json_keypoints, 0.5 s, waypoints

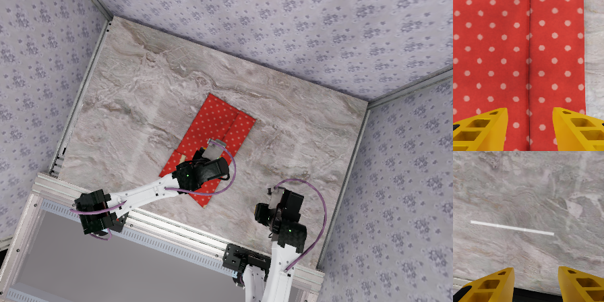R 218 -286 124, 1 13 -99, 13 -98 -12, 39. L 342 -36 74, 48 -8 -88, -18 -98 -1, 39. Camera 326 -96 996, 5 2 -100, 33 -94 0
{"right": {"points": [216.8, -301.3, 243.0, 213.8, -257.2, 127.6, 221.2, -315.2, 120.3]}, "left": {"points": [285.1, -26.8, 178.9, 336.9, -65.3, 73.5, 347.7, -7.4, 74.2]}}

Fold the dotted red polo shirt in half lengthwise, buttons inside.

{"right": {"points": [216.9, -301.4, 243.0, 213.9, -256.6, 127.7, 221.4, -315.8, 120.2]}, "left": {"points": [280.8, -27.6, 128.4, 332.1, -66.1, 22.6, 343.0, -7.1, 23.4]}}
